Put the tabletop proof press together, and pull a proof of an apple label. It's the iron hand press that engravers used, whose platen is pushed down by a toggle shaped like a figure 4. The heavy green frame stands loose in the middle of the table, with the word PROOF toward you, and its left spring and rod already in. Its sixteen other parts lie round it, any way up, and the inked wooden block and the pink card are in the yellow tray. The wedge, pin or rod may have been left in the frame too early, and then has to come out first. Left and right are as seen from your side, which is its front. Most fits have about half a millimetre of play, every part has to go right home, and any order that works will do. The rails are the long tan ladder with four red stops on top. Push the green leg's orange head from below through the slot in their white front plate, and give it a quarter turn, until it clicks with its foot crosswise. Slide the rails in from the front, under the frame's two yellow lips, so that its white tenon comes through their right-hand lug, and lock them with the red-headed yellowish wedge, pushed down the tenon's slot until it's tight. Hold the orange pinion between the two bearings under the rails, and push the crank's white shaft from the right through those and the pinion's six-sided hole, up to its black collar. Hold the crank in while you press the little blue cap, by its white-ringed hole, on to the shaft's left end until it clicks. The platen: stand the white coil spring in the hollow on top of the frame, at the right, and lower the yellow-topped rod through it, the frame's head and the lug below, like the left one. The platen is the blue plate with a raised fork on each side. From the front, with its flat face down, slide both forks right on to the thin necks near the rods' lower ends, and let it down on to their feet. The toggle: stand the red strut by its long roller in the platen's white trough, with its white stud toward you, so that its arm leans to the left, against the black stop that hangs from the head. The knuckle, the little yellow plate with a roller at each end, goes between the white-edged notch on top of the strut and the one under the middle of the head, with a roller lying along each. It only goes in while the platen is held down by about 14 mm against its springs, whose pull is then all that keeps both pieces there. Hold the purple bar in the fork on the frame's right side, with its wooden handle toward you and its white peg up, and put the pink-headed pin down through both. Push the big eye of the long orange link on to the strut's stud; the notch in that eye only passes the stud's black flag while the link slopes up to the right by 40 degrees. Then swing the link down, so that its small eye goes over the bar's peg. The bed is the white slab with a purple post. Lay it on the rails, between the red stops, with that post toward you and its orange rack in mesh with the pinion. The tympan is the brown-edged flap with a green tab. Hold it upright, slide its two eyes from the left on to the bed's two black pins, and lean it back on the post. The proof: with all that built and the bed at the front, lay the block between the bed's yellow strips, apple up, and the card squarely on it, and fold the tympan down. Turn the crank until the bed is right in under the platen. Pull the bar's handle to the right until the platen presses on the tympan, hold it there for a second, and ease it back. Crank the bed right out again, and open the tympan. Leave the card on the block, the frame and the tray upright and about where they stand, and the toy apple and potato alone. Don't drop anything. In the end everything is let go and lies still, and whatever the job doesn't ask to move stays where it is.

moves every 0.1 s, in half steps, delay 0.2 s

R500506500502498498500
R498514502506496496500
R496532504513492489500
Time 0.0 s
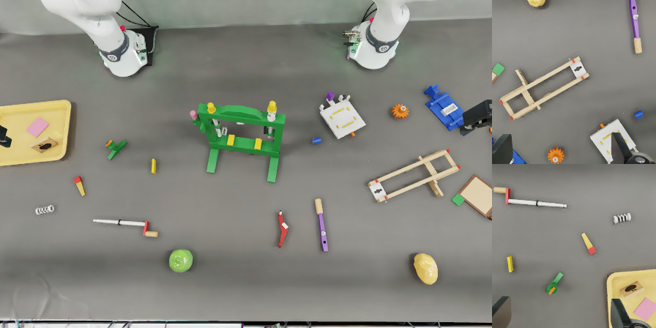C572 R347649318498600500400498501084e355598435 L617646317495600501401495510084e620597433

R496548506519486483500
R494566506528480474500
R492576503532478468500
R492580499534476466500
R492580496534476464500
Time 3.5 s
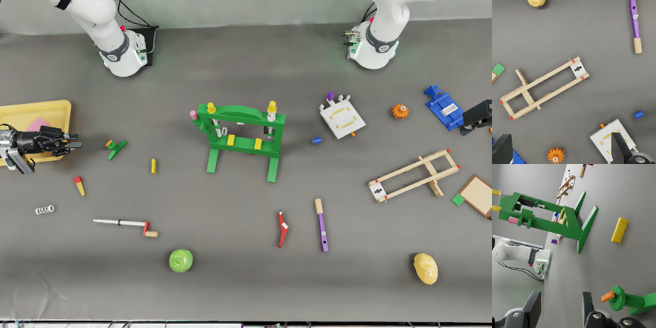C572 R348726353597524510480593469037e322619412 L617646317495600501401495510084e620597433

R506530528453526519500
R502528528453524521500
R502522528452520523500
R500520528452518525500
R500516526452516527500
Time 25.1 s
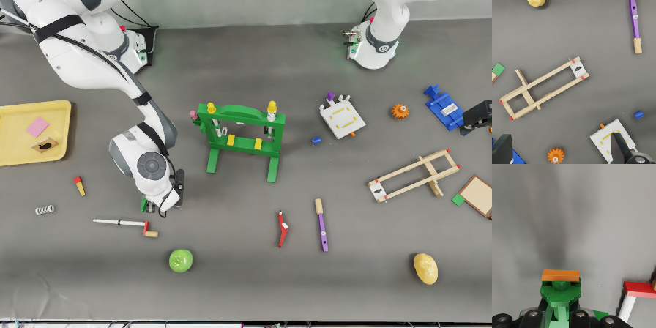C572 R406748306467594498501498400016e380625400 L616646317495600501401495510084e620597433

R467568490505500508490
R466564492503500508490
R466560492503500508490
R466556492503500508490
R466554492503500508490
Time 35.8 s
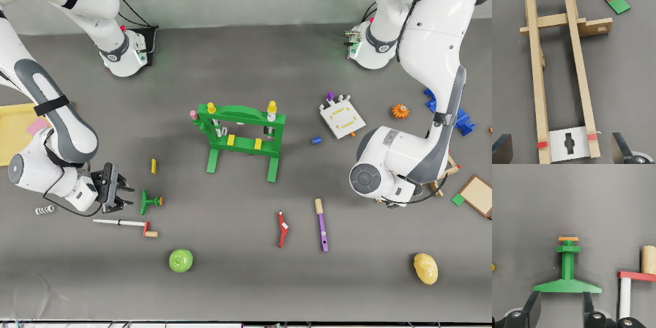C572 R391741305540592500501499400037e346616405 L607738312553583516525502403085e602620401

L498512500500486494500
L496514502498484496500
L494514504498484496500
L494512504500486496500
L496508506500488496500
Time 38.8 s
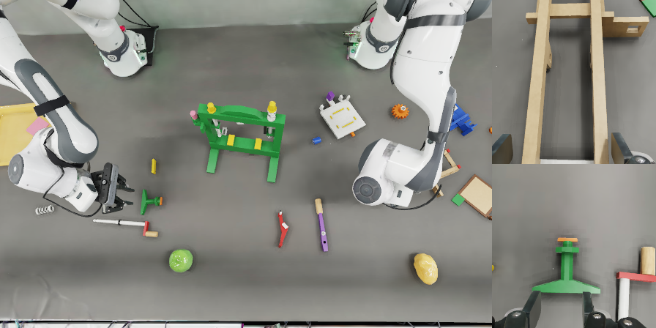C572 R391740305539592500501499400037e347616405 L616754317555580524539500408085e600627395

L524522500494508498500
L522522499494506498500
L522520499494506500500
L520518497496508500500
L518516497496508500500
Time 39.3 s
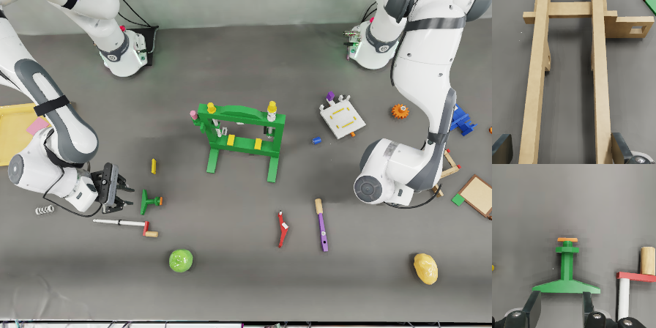C572 R391740305539592500501499400037e347616405 L618757318555580523539500408085e600627395

L516514497496508498500
L514512497496508498500
L512510497496508498500
L512508495494508500500
L510506495494508500500
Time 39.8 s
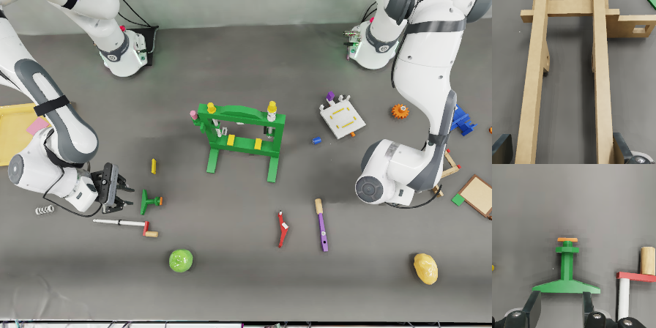C572 R391740305540592500501499400037e347616405 L619758318555580524540500408085e601628395

L510506495494508500500
L512504497496508498500
L508502499496506500500
L504500502
hold
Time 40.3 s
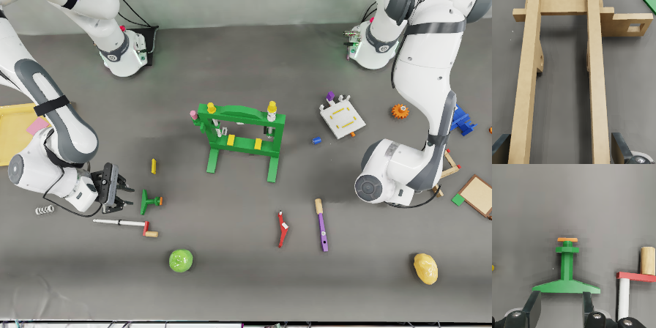C572 R391740305540592500501499400037e347616405 L620760318556580521537498407085e601628395

L498494504
L496492502
L496492502
L498496502
hold
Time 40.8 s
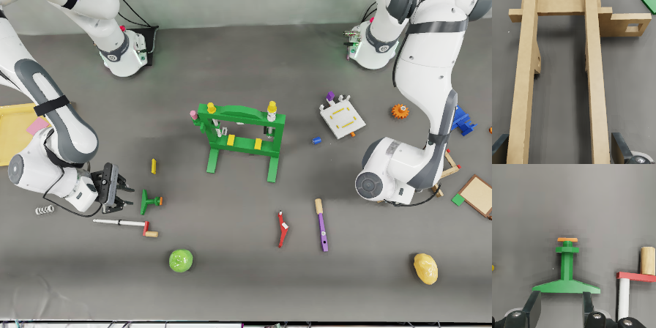C572 R391740305540592500501499400037e347616405 L621760318556581519536497407085e602627395

hold
hold
hold
hold
hold
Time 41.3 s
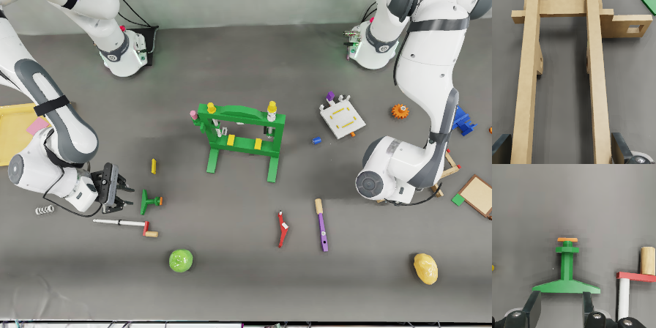C572 R391740305539592500501499400037e347616405 L620759318556581519536497407085e602626395

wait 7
L500502498500500498460
L500502498500500498460
L500502498500500500460
L500502498500500500460
L500502498500500500460
L500502498500500500460
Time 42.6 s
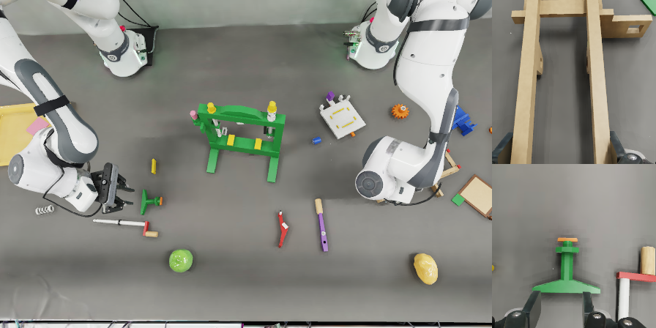C572 R391740305539592500501499400037e347616405 L620759318556581519536497407077e602626395

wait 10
R504508500
R508516501
R522536499
R534554498
R540566495
R541568493498502500500
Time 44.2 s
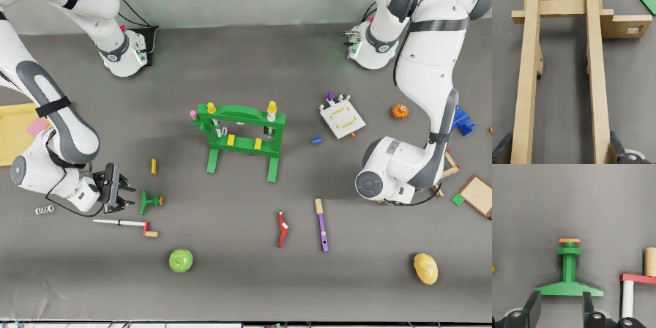C572 R393742306540592501501500400037e347617404 L620759318556581519536497407077e602627395

R535562492
R519540489
R513530489
R509524489
R509522491
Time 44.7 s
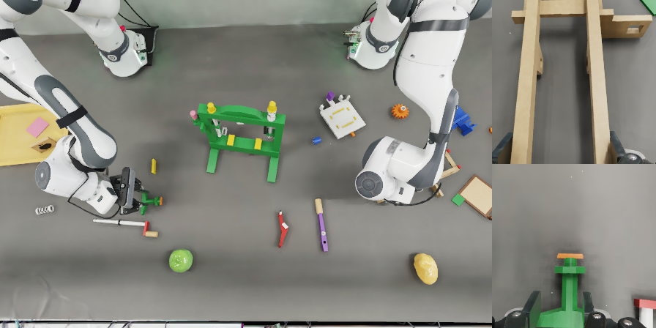C572 R400753306541591502501501400037e348623398 L620759318556581519536497407077e602627395

R509520491
R508520493
R506520492
R504518492
R504516492
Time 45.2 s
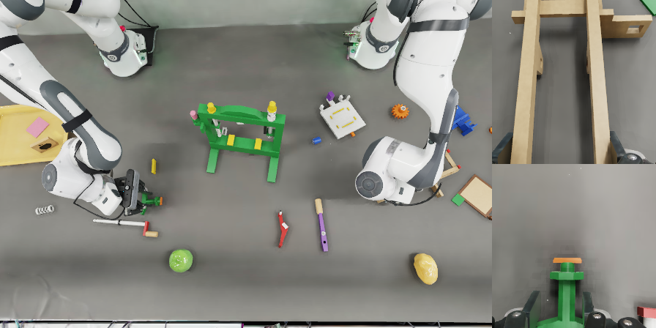C572 R402757306541591502501501400037e348625396 L620759318556581519536497407077e602627395

R504514492
R503510492
R501508492
R501506492
R499504492
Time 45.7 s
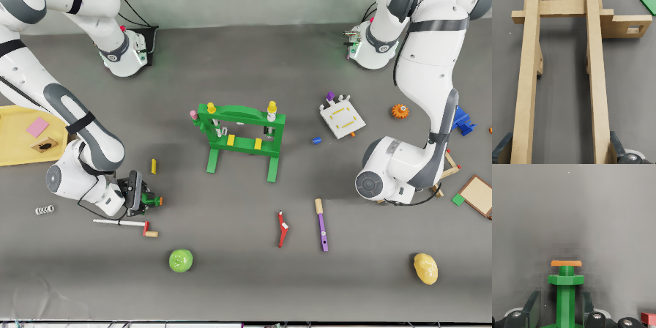C572 R403759306541591502501501400037e348627395 L620759318556581519536497407077e602627395

R498504494
R498502494
R500502496
hold
hold
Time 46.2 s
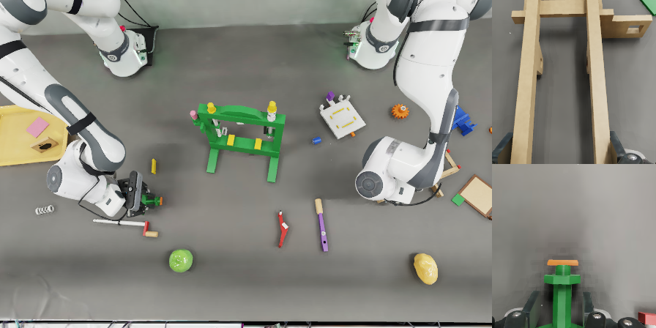C572 R402760305540592500501500400037e349627395 L620759318556581519536497407077e602627395

hold
hold
hold
R498500502500500500462
R500500502500500500462
R500500502500500500464
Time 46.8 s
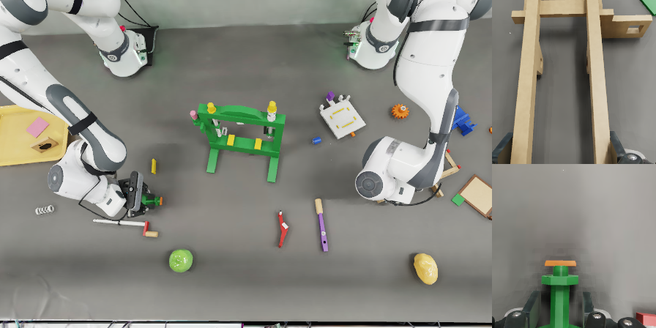C572 R403760305540592500500500400036e349627394 L620759318556581519536497407077e602627395

R500500502500500500480
R500500502500500500484
R500500502500500500484
R500500502500500500484
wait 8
L500494500
L500488500
L498468500
L496448500
L480424501502504506490
L466402506501508510490
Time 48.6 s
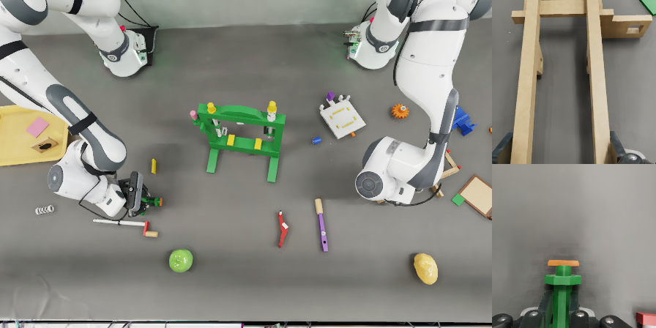C572 R403760305540592500500500400016e349627394 L620759317556581519536497407077e602626396

L467406514503508510490
L451404521505512516490
L438410528507514522490
L430416534506516526490
L424418537506518528490
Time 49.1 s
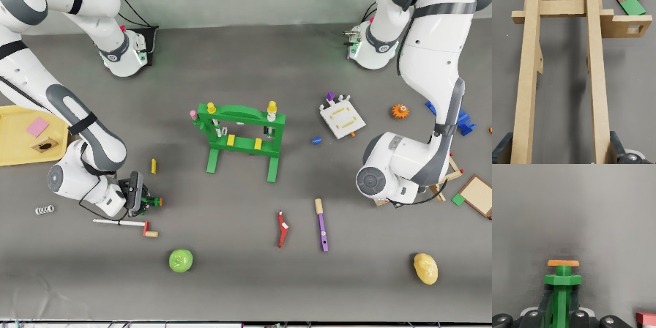C572 R403760305540592500500500400016e349627394 L615749313553583514532495405077e602622399

L422418537506520528490
L420418535504522530490
L442436532504516524490
R500496502 L442436530502516526490
R500490502 L438438528502518528490
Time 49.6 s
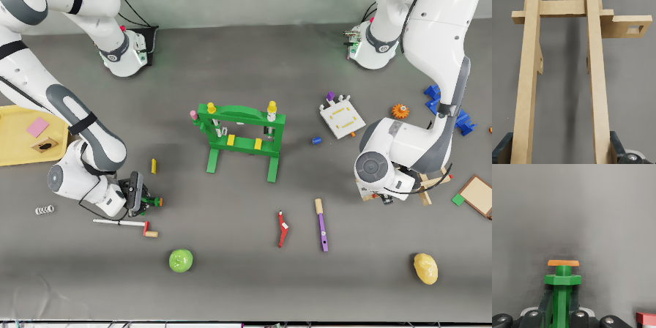C572 R403760305540592500500500400016e349627394 L600738313543590510523500403077e603615405

R500486502 L426432525502520532490
R500484502 L444442525502516526490
R500470504 L440436524500518526490
R502456504 L436434524500520528490
R502442504502500500490 L424430525500522532490
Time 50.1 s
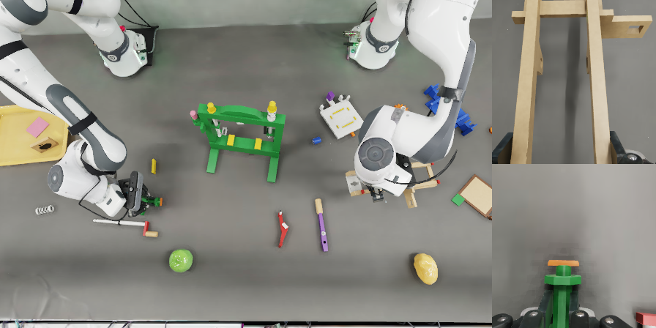C572 R403760305540592500500500400016e349627395 L589730313532594507514502401077e604611410

R500446504 L442440524500518526490
R511424511510502499490 L428428524500522530490
R525406518518504497490 L410416522500526534490
R549382523528508494490 L386402521497530542490
R569364522537510490490 L377390516497532544490
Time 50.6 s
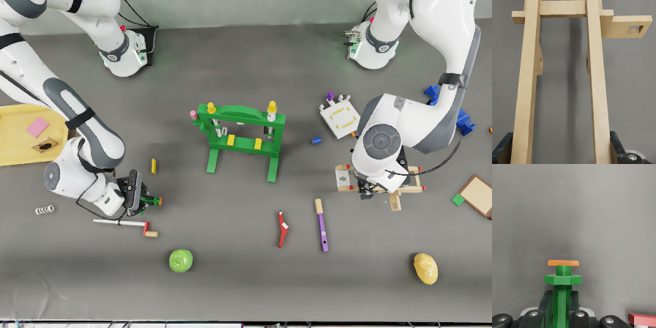C572 R404754305540592501499501400016e350624397 L576721314519598504503504400077e605608414

R585354519543514489490 L373386514495532544490
R597354516545514487490 L373386512495534544490
R607356515547516485490 L375388510497534544490
R613358515547516481490 L375390510497534544490
R615358515547516481490 L375390512497534544490
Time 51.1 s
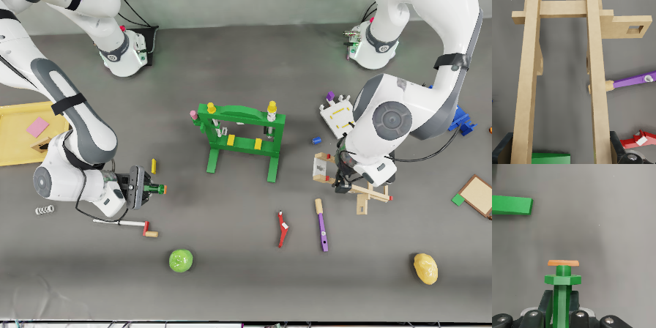C572 R415733312542589519492524403016e353619401 L553706314495600501485501401077e606605418

R615358513549516479490 L375390514499534544490
R618360511550516477490 L373390514499536544490
R620362510552516475490 L371390510499536544490
R620362508552516475490 L369392506499536546490
R618360507552516475490e533560452 L366394504499536546490
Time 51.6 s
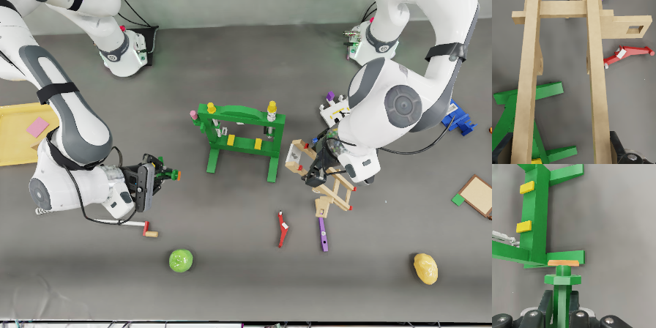C572 R433709318548579538482551416016e357620400 L529689315470595502468492406077e605605418

R618356509550516475490e537560454 L366394504499536546490
R616354511550514475490 L364392503499536546490
R602364510544512477490 L383402505499532540490
R590376508539510478490 L404414504500528536490
R578384507537508478490 L422424505498524532490
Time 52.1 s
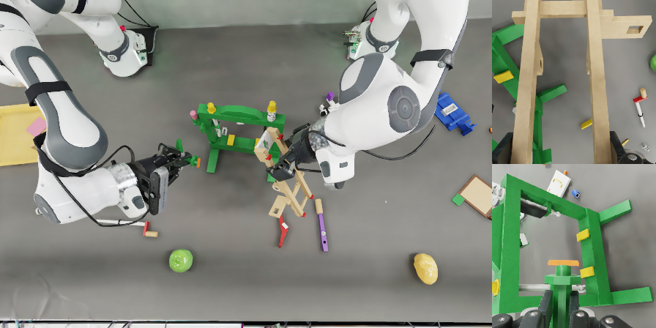C572 R452688323559561552477575438016e361626394 L506673315449586509455482413077e602610412

R556408502527504480490 L443440506498518524490
R556408504527504480490 L455448509499516520490
R558402506529506480490 L463450514499514518490
R564394508529506478490 L465452516499514516490
R554406507525504480490 L467454518499512514490
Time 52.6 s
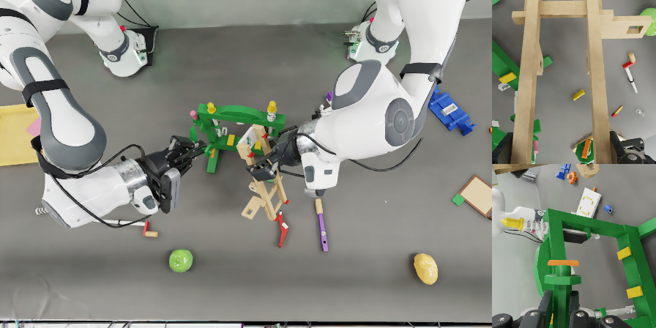C572 R464675326566549558476586455016e365631392 L496667313440579513450476417077e600615406

R548412507521502479490 L473458518499510512490
R540418505521502481490 L477462519499510512490
R536422502519502481490 L479466521499510510490
R532426502517500481490 L481466521499508510490
R528432500515500481490 L481466521499508510490
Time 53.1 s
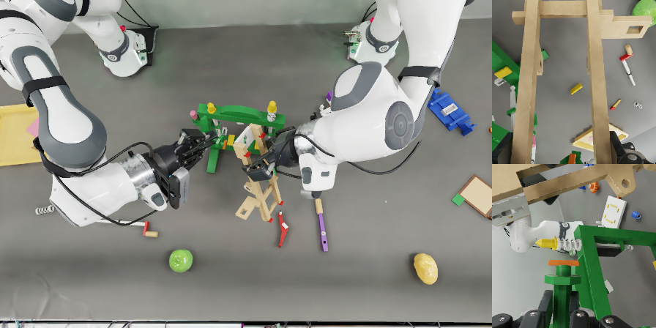C572 R473665328570539560477592468016e367632391 L494665313439578514449474418077e599616405

R524436500513500483490 L481466521499508510490
R518444497509498483490 L485472517499508508490
R516446497509498483490 L491480513500504504490
R516444497509498483490 L497490508
R518442499509500483490 L502496504
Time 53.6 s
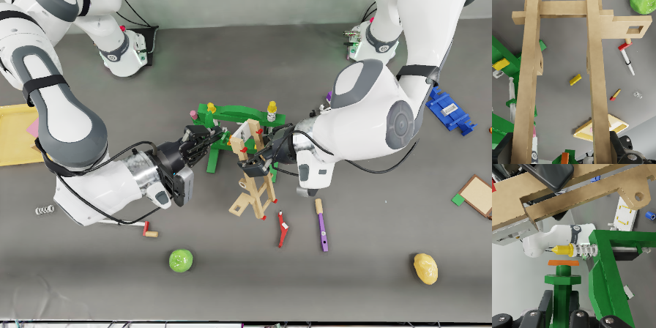C572 R476660329572534561477594474016e368633391 L492662314436575516447473420077e599617405

R520442499509500483490 L506500502
R516446497507498482490 L506502502
R514450497507498482490 L506502502
R512454495505498482490 L506502502
R510456495505498484490 L506502502
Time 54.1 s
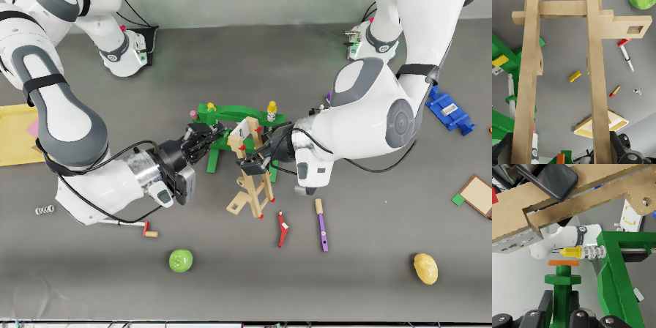C572 R478658330572532561478595477016e369633391 L491661315436575516447472420077e599617405

R508456493505498484490 L506502502
R508456493505498484490 L506504500
R504462494503498486490 L506504500
R500474494501498490490 L504502500
R498484496500500494490
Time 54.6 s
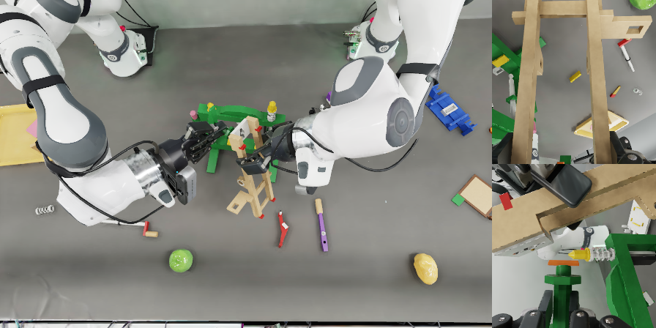C572 R479655330573528562481596479016e369634390 L491661315436575516447472420077e599616405

R498492498
hold
hold
hold
hold
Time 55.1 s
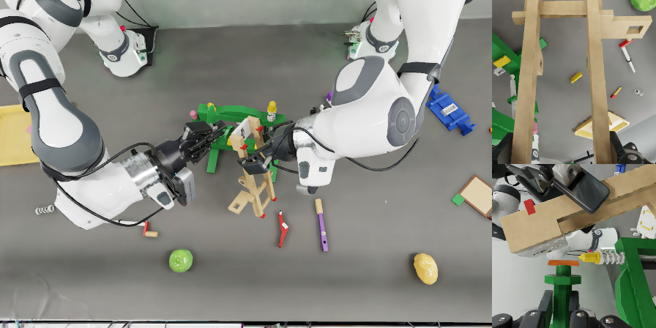C572 R479652329574525562485597479016e370636389 L492661315436575516447473420077e599616406

hold
R500500500
R502500500
R504498496
R508498495500502502490
R513496491
R515496489
R515498489
R515502489
R513506491
R510506493
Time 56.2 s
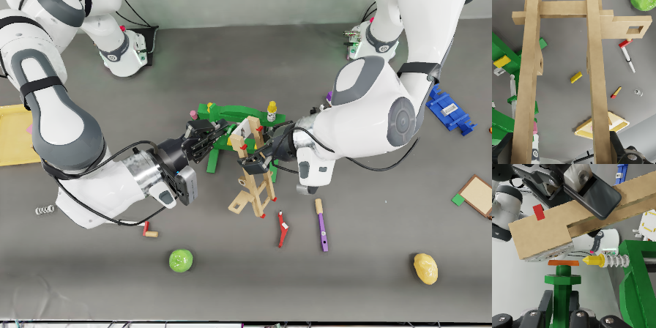C572 R481651329574525562486597479016e371636389 L492661315436575516447473420077e599616406

R508508495
R508506497
R506504494500502506490
R504504494500502506490
R504500494
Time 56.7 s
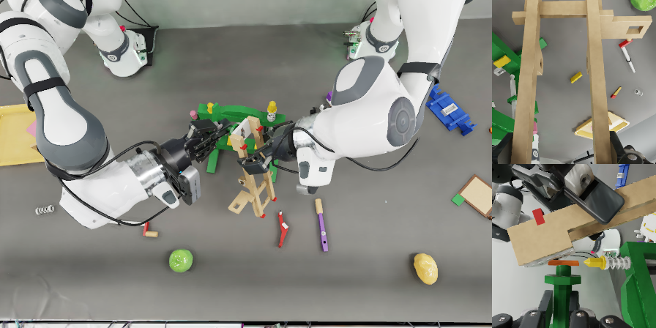C572 R482651329574524563486597479016e372637389 L492661315436575516447473420077e599616406

R502498494
R502494494
R502492496
R502492498
R502492500
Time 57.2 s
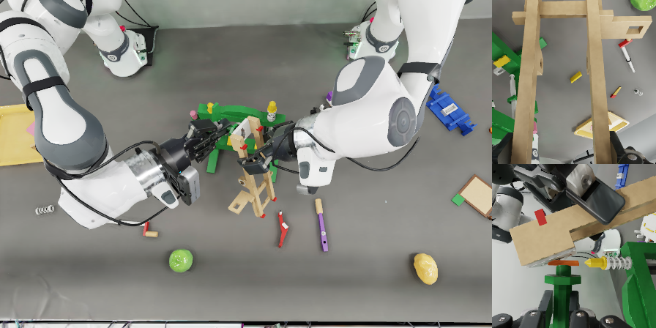C572 R482650329574524562485597480016e372637389 L492661315436575516447473420077e599616406

R500494502
R498494502498500502490
R498496502496500500490
R498496502492498496490
R500498500489496489490
R500500498485494483490
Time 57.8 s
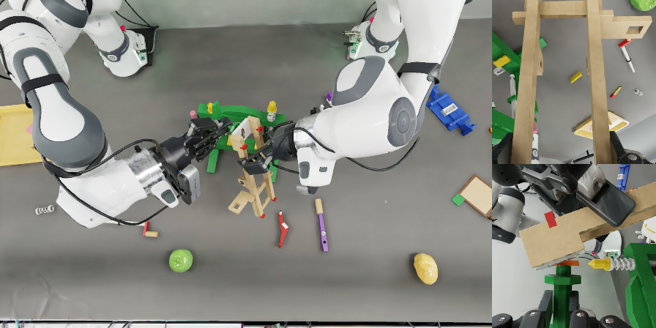C572 R483649329574525562485597479016e373637389 L492661315436575516447473420077e599616406

R500502498483494479490
R502504496483492477490
R502504494485492477490
R502504494486492475490 L500502496
R502504494486492475490 L500502496
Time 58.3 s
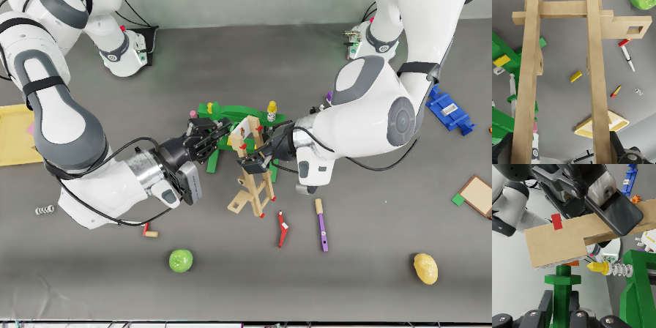C572 R483649328575524562494595471016e373638388 L491660316436575516447472420077e599616406

R502504494486492475490 L500502496
R502504494487492477490
R502504494487492479490
R502502496489494481490
R504502496491496485490
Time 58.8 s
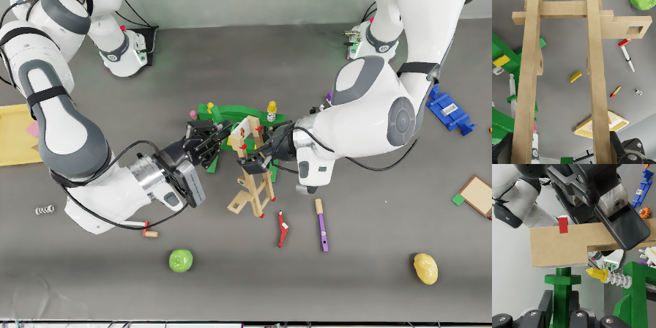C572 R483651327575519564508593463016e373642387 L491660315436575516447472420077e599616406

R504500498493496492490
R502498500494498494490
R502496500496498496490
R502496500
R502496500
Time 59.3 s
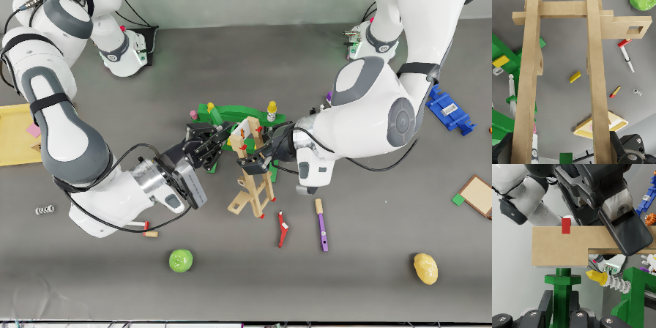C572 R484651327575517564514591461016e374644386 L491661315436575516447472420077e599616406

hold
hold
L502504502
L502504502
L502504502
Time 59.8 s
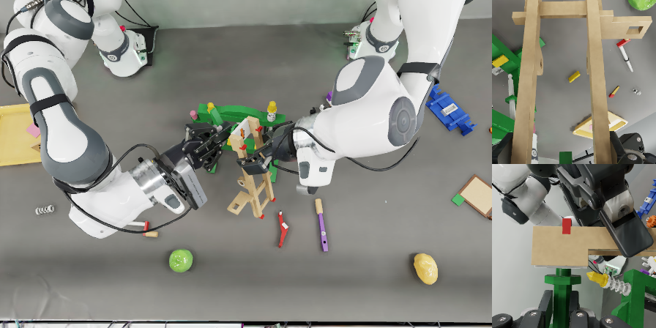C572 R484651327575516565515590460016e374645386 L491660315436575516448472420077e599616406

L502504502
L502504502
L502504502
L502504502
L502504500
L502504500
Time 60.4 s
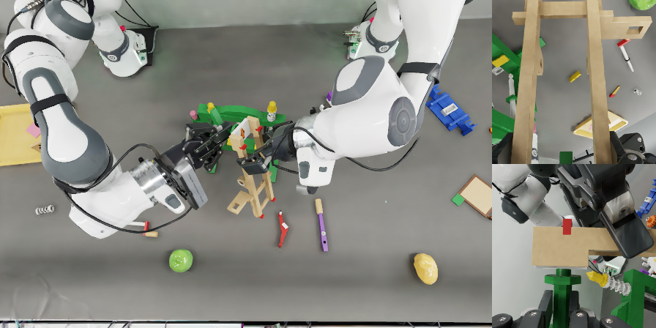C572 R484651327574516565516590459016e374645386 L491660315436575516447472420077e599616406

hold
R502500500
R502498498
R504498496
R506496496
R510494495
R510494493
R512492493
R511490491e549556493
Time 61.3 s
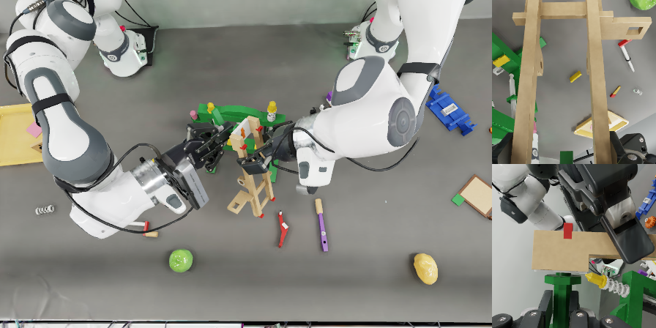C572 R485651326574517565516590458016e376646385 L491660315436575516447472420077e599616406

R513490491e560572496
R515488489e564578498
R517488489e554570497
R519486489e538558496 L498498502
R517486491 L496498504
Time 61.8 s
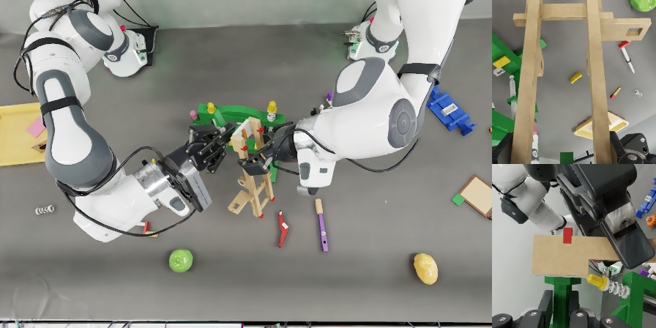C572 R486651326574516566515590460016e382652385 L492661315436575516447473419077e599616405

R512484493 L492494505
R510482495 L490492505
R510482495506500496490 L490492505
R510482495506502498490 L490492505
R508482495 L490492505
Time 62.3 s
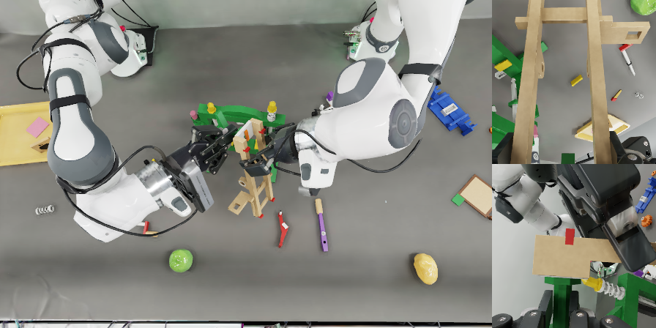C572 R487651325574519565514589458016e386658385 L493662314437576516447473420077e599616405

R508482495 L490492507
R508482495 L490492507
R508482495 L490492507
R508484495 L490492507
R508484495 L490492507
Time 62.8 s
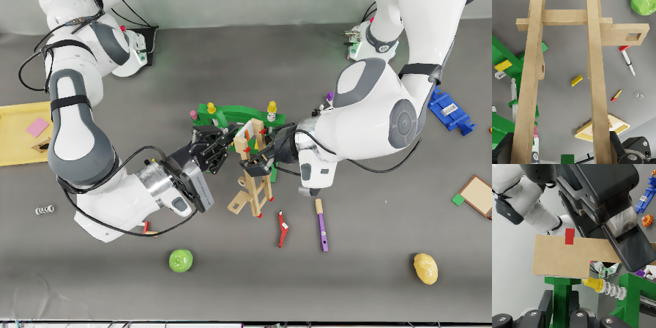C572 R487651325574519565513590459016e386659385 L493662314437576516447473420077e599616405

R508484495 L490494507
R506486494 L490494507
R506486494 L490494507
R506486494 L490494507
R506488494498504498490 L490494507
R506488494496504500490 L490496507
R508492495492508505490 L490496507
R510494495485510513490 L490498507
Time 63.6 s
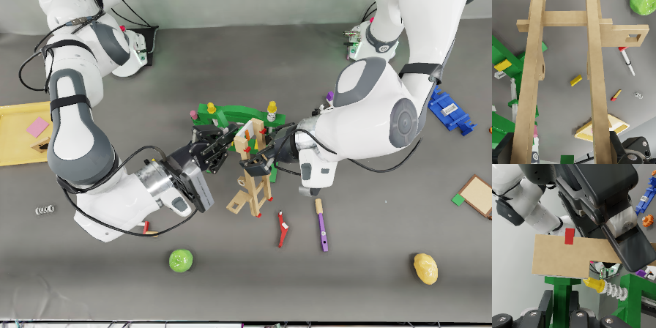C572 R487651325574519565513590459016e387660385 L493661314437576516447473420077e599616406

R512498495475514518490e485360543 L490500507
R512504495468516524490e480324559 L487502509
R512506493462516524490e473280574 L487502509
R511504489460518524490e458242588 L486498505
R509504487456520523490e438210598 L486496505
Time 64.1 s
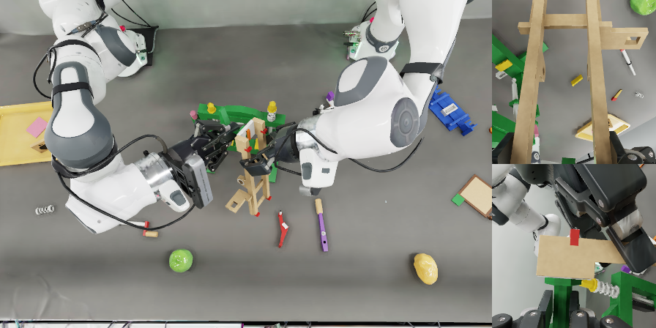C572 R488650325574530560504587452016e391664386 L493661314437576516447473420077e599616406

R509504487452522525490e417188607 L486496505
R507504486448524527490e397176616 L486496505
R503502488444526529490e380172625 L484494503
R499500490440526528490e363174632 L482490505
R495496492436528528490e351178639 L480484505500500506490
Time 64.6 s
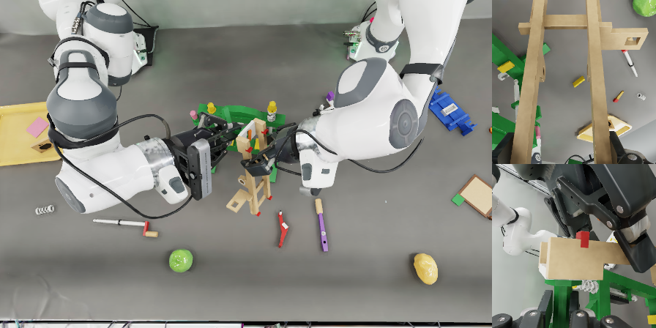C572 R488652325571547552492579439016e401657394 L494662315438577516446474420077e600616405

R490492493432530528490e340186646 L476480506499500508490
R486490495428530526490e334200652 L474478506499500508490
R484490497426532523490e330214656 L473476508499500508490
R482490499425532521490e330232660 L471476510499502508490
R480490501423532517490e331248664 L469476510499502508490
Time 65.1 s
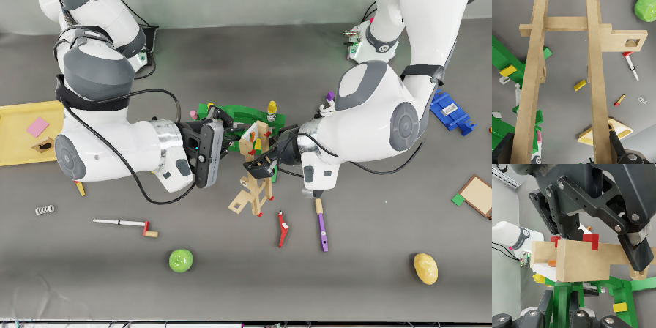C572 R489653324564567538478563426016e404640402 L495664314439577516447474420077e600616405

R478490501421532515490e335264668 L469476512499502508490
R478490501417532513490e341280672 L469474512499502510490
R476490500413530509490e349292675 L467474512499502510490
R476490500411530506490e356304681 L467474514499502510490
R474490502408528504490e364314686 L465472514499502510490
